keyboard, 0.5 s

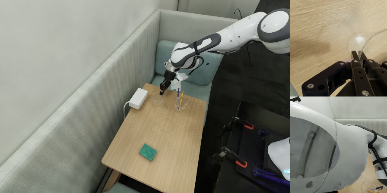R 151 739 669, -28 88 -38, -54 -48 -70, 7. Camera 801, 4 76 65, 100 -5 0

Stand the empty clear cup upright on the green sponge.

> a11 r21 s14
